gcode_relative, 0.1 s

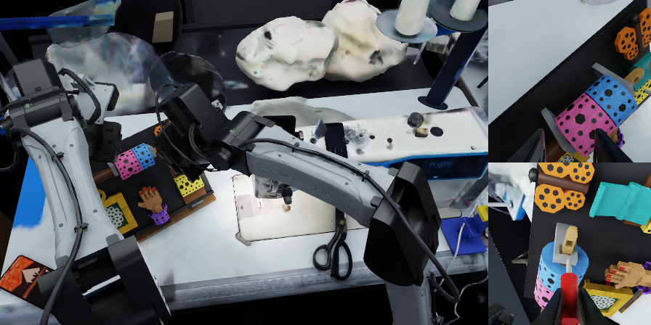R 378 201 213, 50 54 -68, -45 -51 -73, 11. L 388 300 242, 53 -13 -84, -25 -97 0, 33. Camera -95 109 820, 58 -7 -81, -13 -99 0

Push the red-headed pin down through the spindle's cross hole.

T1 G91 G1 X0.0 Y0.0 Z0.0 A0.0 B0.0 C0.0 S0.0
T2 G91 G1 X0.0 Y0.0 Z0.0 A0.0 B0.0 C0.0 S33.5
